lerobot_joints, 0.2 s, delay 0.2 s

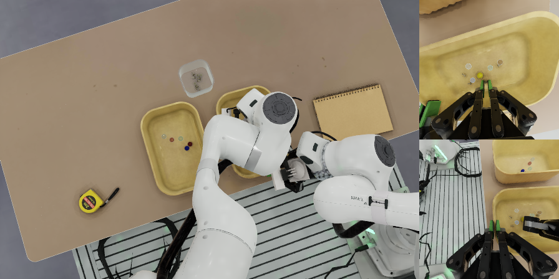R joints 61 -29 -13 -171 64 167 -100, 270 -112 65, 12 58 -81, 99 -5 11, 5. L joints -80 31 31 -100 -20 126 -113, 381 -129 27, 0 -1 -100, 94 -33 0, 7. Camera 258 66 1251, 13 -4 -99, -33 -94 0
{"right_j1.pos": 61.0, "right_j2.pos": -28.8, "right_j3.pos": -13.3, "right_j4.pos": -170.6, "right_j5.pos": 64.1, "right_j6.pos": 167.3, "right_j7.pos": -100.4, "right_grip.pos": 6, "left_j1.pos": -80.5, "left_j2.pos": 30.6, "left_j3.pos": 30.8, "left_j4.pos": -100.2, "left_j5.pos": -19.5, "left_j6.pos": 126.1, "left_j7.pos": -113.0, "left_grip.pos": 8}

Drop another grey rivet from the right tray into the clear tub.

{"right_j1.pos": 61.0, "right_j2.pos": -28.8, "right_j3.pos": -13.3, "right_j4.pos": -170.6, "right_j5.pos": 64.1, "right_j6.pos": 167.3, "right_j7.pos": -100.4, "right_grip.pos": 0, "left_j1.pos": -75.6, "left_j2.pos": 27.5, "left_j3.pos": 32.6, "left_j4.pos": -94.5, "left_j5.pos": -16.4, "left_j6.pos": 117.5, "left_j7.pos": -105.7, "left_grip.pos": 1}
